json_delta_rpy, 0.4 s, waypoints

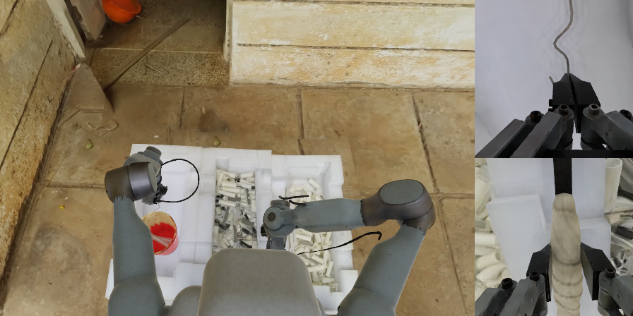R 358 -105 207, 14 -2 -99, 4 100 -1, 25. L 521 357 99, -6 2 -100, 25 97 0, 2. Camera -16 37 1503, 47 0 -88, 4 -100 2

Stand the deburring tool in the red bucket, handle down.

{"right": {"position": {"x": 0.5, "y": 0.6, "z": 3.0}, "rotation": {"roll": 0.1, "pitch": -0.1, "yaw": 0.0}, "grip": 0.00}, "left": {"position": {"x": 0.9, "y": 1.2, "z": 58.0}, "rotation": {"roll": 0.2, "pitch": -0.3, "yaw": 0.0}, "grip": 0.00}}
